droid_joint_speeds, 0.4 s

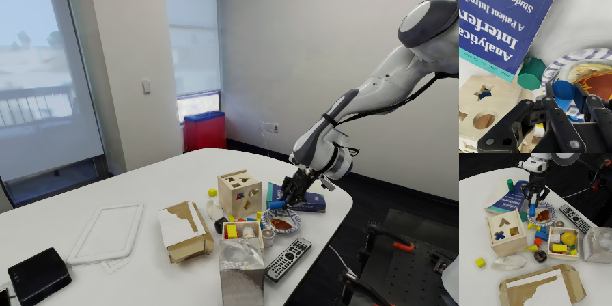R joints -68 61 34 -123 5 187 -115, 523 -236 71, 45 20 -87, -77 58 -27, 30. Camera 155 518 612, 60 -71 -37, -77 -63 -4

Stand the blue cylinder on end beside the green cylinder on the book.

[0.04, -0.07, -0.02, -0.01, 0.00, -0.03, 0.03, 1.00]
